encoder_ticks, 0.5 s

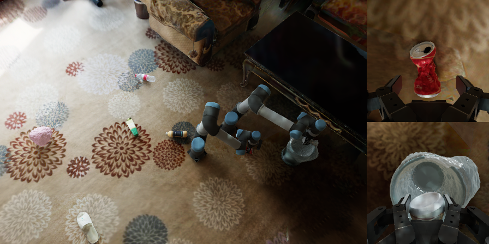R joints -350 -73 67 -84 -90 -202, -581 -443 371, 0 0 -100, 53 -85 0, 52. L joints 36 -82 122 -129 -90 10, -294 -167 92, 1 1 -100, -43 90 1, 85. Camera -600 867 2345, 36 -29 -89, -64 -77 0
-1935,1216,2814,1090,1022,-251,52,2455,1111,3437,576,1023,2159,85

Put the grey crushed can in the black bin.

-1937,1203,2901,1016,1022,-253,12,2461,1134,3430,559,1023,2121,85
